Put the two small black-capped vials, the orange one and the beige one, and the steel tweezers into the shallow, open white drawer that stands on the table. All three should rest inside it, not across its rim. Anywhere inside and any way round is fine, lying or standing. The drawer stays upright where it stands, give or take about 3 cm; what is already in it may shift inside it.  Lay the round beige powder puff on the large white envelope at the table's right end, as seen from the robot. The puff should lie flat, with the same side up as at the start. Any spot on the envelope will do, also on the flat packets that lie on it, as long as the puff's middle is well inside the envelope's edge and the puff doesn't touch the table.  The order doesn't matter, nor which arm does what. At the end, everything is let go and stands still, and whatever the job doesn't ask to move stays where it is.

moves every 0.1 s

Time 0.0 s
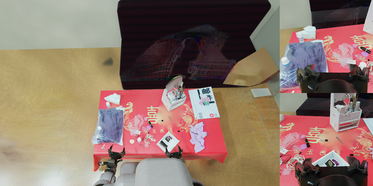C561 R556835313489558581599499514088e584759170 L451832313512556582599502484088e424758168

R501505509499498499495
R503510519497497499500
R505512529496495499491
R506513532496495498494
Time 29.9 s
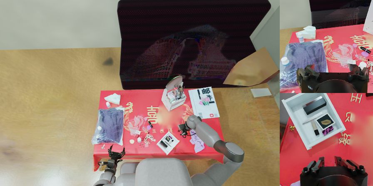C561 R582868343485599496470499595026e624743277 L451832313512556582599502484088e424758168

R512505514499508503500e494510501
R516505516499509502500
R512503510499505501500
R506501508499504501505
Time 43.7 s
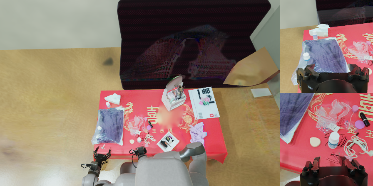C561 R489864315487584552596498527048e585772286 L424832310512556582599502484088e415749167

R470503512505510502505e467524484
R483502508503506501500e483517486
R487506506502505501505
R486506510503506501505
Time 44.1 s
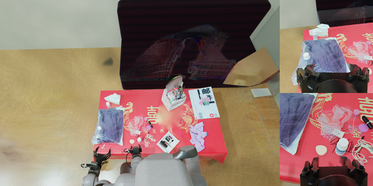C561 R481864319490581558598499518054e575778283 L424832310512556582599502484088e415749167

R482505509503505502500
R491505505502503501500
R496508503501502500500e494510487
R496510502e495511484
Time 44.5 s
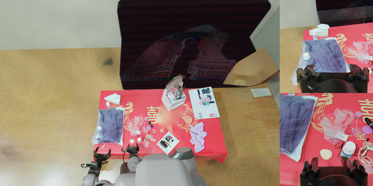C561 R477866322491579560599500514056e570781280 L424832310512556582599502484088e415749167

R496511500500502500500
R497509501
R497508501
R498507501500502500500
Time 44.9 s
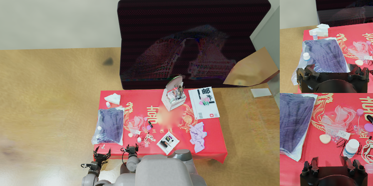C561 R476870323492579561599500512056e568783278 L424832310512556582599502484088e415749167

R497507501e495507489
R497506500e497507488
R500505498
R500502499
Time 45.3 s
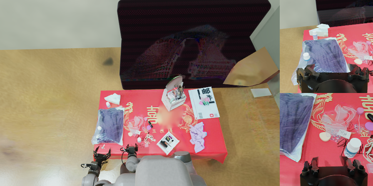C561 R475871323493579561599501511056e566785275 L424832310512556582599502484088e415749167

hold
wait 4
R495501509500501500500
R491503519501502500500
R490503529501503500500
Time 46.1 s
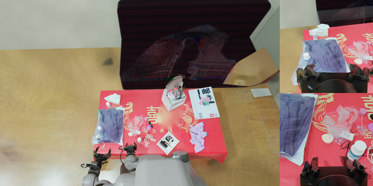C561 R472872327493579561600501510056e563785276 L424832310512556582599502484088e415749167

R491504535
R493504536501503500500e484500501
R496504531501503500500e487501499
R499505521
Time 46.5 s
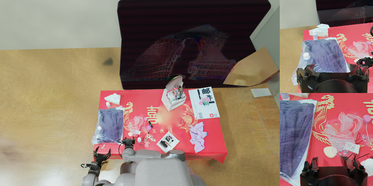C561 R469874339495578562600501507056e557784277 L424832310512556582599502484088e415749167

R500508515
R501508513
R503508509
R502504506
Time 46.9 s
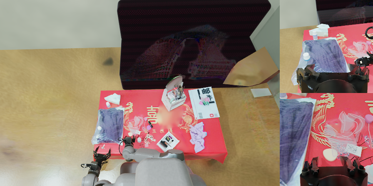C561 R470877343495579562600501507056e554784278 L424832310512556582599502484088e415749167

R500503506
R499503507
R500504507
R501505507
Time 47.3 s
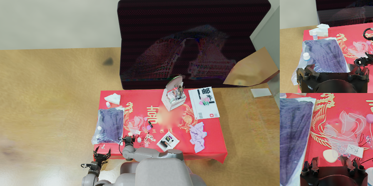C561 R469879344495579562600501507056e553784278 L424832310512556582599502484088e415749167

R500505507
R501503506
R501500504500501499472
R500499502500501499472
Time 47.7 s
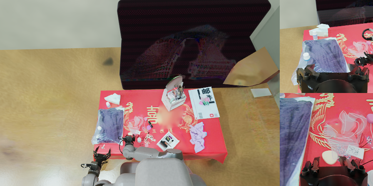C561 R470880346495579562600501506045e553784278 L424832310512556582599502484088e415749167

R499499501500501500480
R499499501500500500487
R499500501500500499487
R499499501500500499487
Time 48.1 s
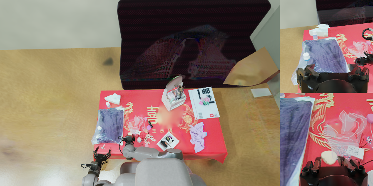C561 R470880346495579561600501506041e553784279 L424832310512556582599502484088e415749167

hold
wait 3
R498497493
R497495485
R494493478
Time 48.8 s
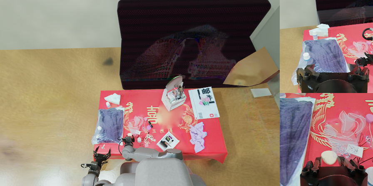C561 R469879343496579562600500506041e553784278 L424832310512556582599502484088e415749167

R494492474
R496484484
R499478494
R503470502
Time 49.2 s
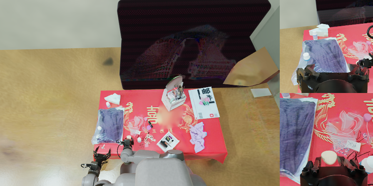C561 R468872337497579561600500506041e556784277 L424832310512556582599502484088e415749167

R505465505e518499502
R514468507e523500500
R520474508500502502490
R528486510500503501490
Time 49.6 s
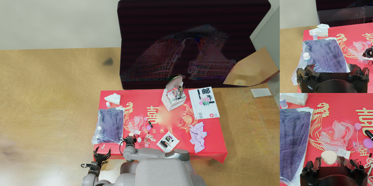C561 R475861340497579561600501505041e564783278 L424832310512556582599502484088e415749167

R529491512500503501490
R533497514500504500490
R533499515500504500490
R533500514500503501490e524499492
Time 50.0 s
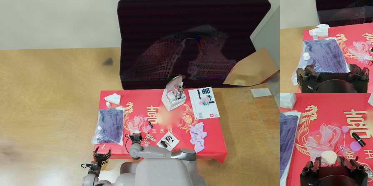C561 R488860345500579561600501500041e574782278 L424832310512556582599502484088e415749167

R534500515500503501490e524499490
R534503512500504500490
R532503512500504500490
R533502512500503500490
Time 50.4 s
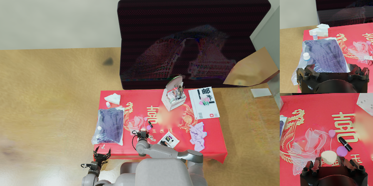C561 R502860350502579562600501495041e583780275 L424832310512556582599502484088e415749167

R534502513500503500490
R533502513500503500490
R533501514500504501490e519497490
R534500515500504501490e518497489
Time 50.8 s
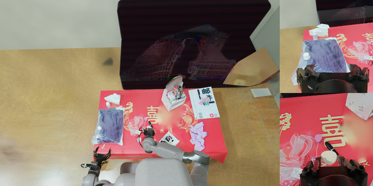C561 R516861355505579561600501491041e591778273 L424832310512556582599502484088e415749167

R534502512500503500490
R534503512500503500490
R534503512500503500490
R535502513500504500490
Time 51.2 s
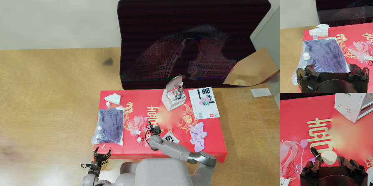C561 R529862360507579561599501487041e599775270 L424832310512556582599502484088e415749167

R535502513500504500490
R535502514500504500490e512496492
R535502515500504499490e511497491
R536503513500504499490
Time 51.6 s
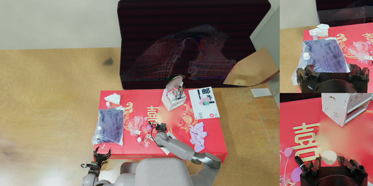C561 R543862365510579561598501482041e604773268 L424832310512556582599502484088e415749167

R536504512500503500490
R537504512500503500490
R536503513500504499490
R535502514500504499490
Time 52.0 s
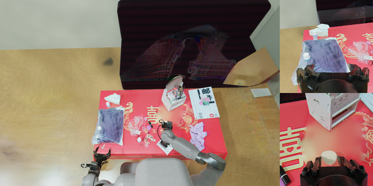C561 R557864369513579560598501478041e608770267 L424832310512556582599502484088e415749167

R535501515500503500490
R538501515500504500490e508496494
R538501515500504500490e506498494
R536503513500504500490
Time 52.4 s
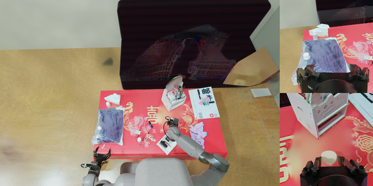C561 R570864375515579560596502474041e611768265 L424832310512556582599502484088e415749167

R538504512500504499490
R536503512500503499490
R537501514500503499490
R538501515500504500490
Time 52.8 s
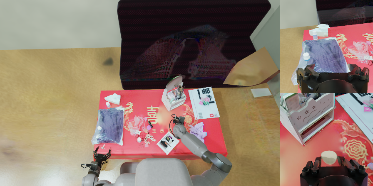C561 R584865379518579558595501470041e613766265 L424832310512556582599502484088e415749167

R537501515500504500490
R538501514500504499490e501500499
R537501514500504499490e500501500
R536502513500504500490
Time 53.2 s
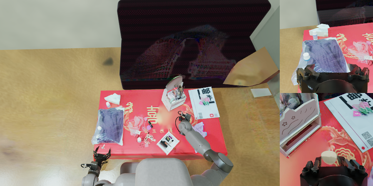C561 R598866384521579557594501465041e614765266 L424832310512556582599502484088e415749167

R536503512500504500490
R538500515501504500490
R539501514500504499490
R539501514500504499490
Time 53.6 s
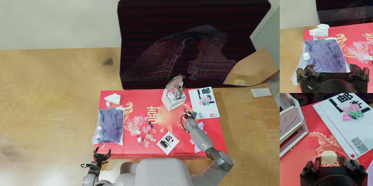C561 R612867389523579557592501461041e614763269 L424832310512556582599502484088e415749167

R537500515500504500490
R537501513500504500490
R537501514500504499490e492502509
R537503513500503499490e489503511
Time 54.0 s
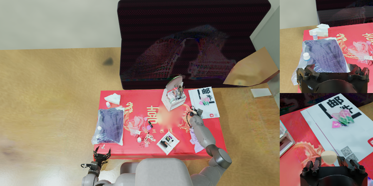C561 R626867394525579556591501458041e612763273 L424832310512556582599502484088e415749167

R536505513500504500490
R526503506500503499490
R520507505500503499490
R518512506
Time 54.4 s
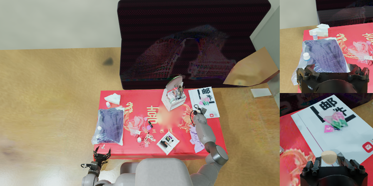C561 R634870397527579555589501455041e608763278 L424832310512556582599502484088e415749167

R521511506500503500490
R517506502
R510508501
R505510501
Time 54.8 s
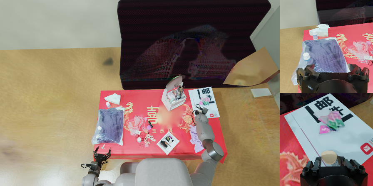C561 R639874398528579554588501453041e602764283 L424832310512556582599502484088e415749167

R505510500
R506508500
R505507500
R505507500
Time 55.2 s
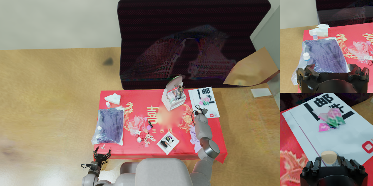C561 R639877399528579554588501453041e598764287 L424832310512556582599502484088e415749167

R505507500
R505506500
R505504499
R504503496
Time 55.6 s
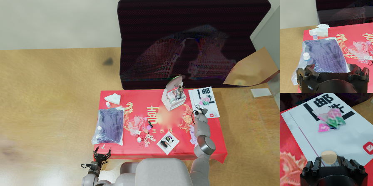C561 R640878400528579555588502453041e593764291 L424832310512556582599502484088e415749167

R503503495
R502503496
R502503496
R502503496
R502503496
R502503496
R502503496
R502503496
R502503496
R502503497
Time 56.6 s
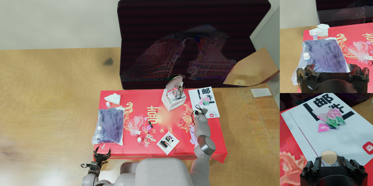C561 R640878400528579555588502453041e593764291 L424832310512556582599502484088e415749167

R502503497
R502502497
R502502497
R501502497
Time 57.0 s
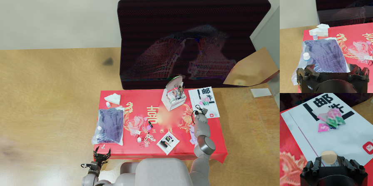C561 R640878400528579555588502453041e593764290 L424832310512556582599502484088e415749167

R501501497499500499518
R501500497499500500518
R500492495500500500518
R500483494500500500509
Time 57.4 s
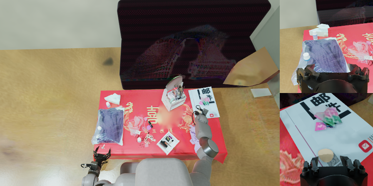C561 R643877396530580553587499451059e599764286 L424832310512556582599502484088e415749167

R492474499501498501511
R484468504502498501508
R486468501502498501511
R488469500502498501507
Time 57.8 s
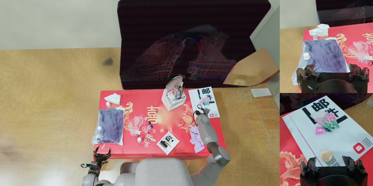C561 R641867394530579553588500452071e611762275 L424832310512556582599502484088e415749167

R490468500501499501511
R489468499501499501508
R490467499502499501512
R491469498501499500508
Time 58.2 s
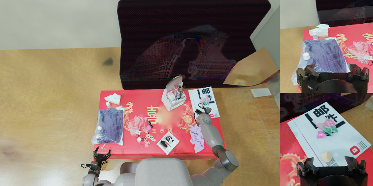C561 R639855391529580553588500452084e618758269 L424832310512556582599502484088e415749167

R492480501501499500505
R493491504
R497498502
R499497503
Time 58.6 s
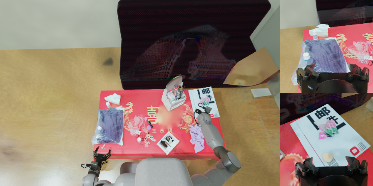C561 R637852391529579554588500452087e620757267 L424832310512556582599502484088e415749167

R499496504
R499497503
R499497503
R499498502
R499498502
R499498502
R499498502
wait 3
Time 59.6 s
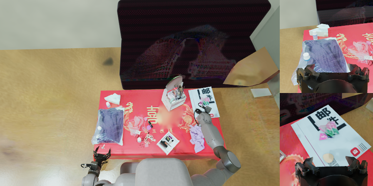C561 R637852392529579554588500453087e620757268 L424832310512556582599502484088e415749167

hold
hold
hold
hold
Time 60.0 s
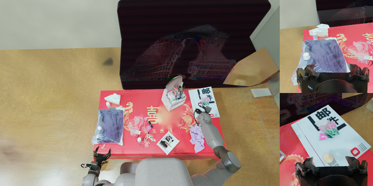C561 R637852392529579554588500453087e620757268 L424832310512556582599502484088e415749167

hold
hold
hold
hold
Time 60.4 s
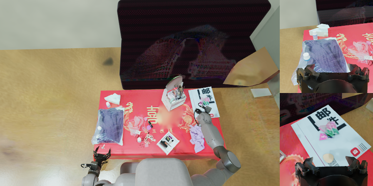C561 R637852392529579554588500453087e620757268 L424832310512556582599502484088e415749167

hold
hold
hold
hold
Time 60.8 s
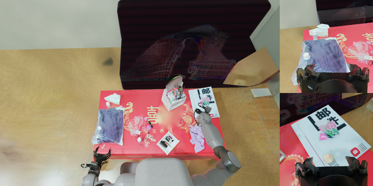C561 R637852392529579554588500453087e620757268 L424832310512556582599502484088e415749167

done
